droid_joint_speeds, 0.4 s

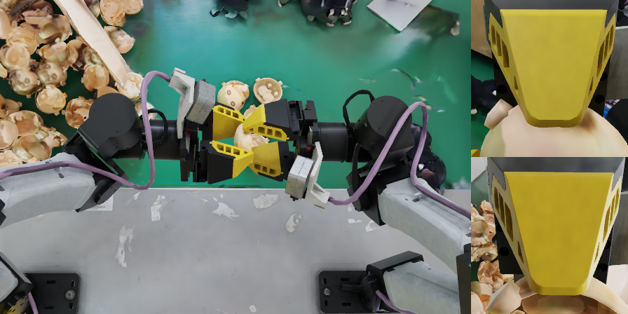R joints 18 75 19 54 -72 -64, 206 -69 199, 1 100 -1, 46 0 89, 52. L joints -43 94 33 62 48 -31, 204 -61 198, -2 -100 1, -87 3 50, 56. Camera -7 -8 849, 28 -6 -96, -1 -100 6

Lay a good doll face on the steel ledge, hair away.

[-0.02, 0.03, -0.01, 0.08, -0.04, 0.04, 0.26, 0.05, -0.09, 0.06, -0.33, 0.13, 0.23, 0.57]
